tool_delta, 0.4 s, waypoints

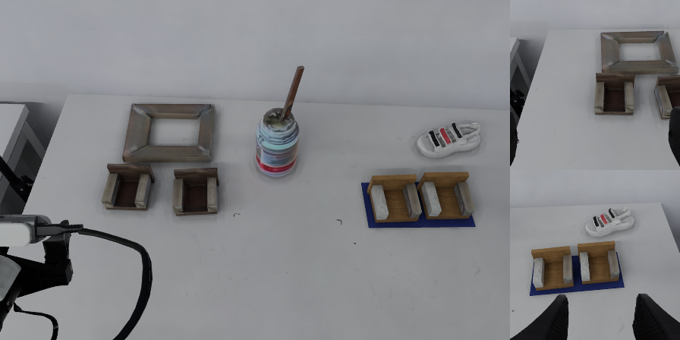R 345 477 189, 7 45 89, 99 3 -10, 35. L -269 479 232, -6 46 89, 100 5 4, 84. Camera 762, 0 83 56, 100 0 0

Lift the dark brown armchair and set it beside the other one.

R489503515496495496501 L500500500500500500501
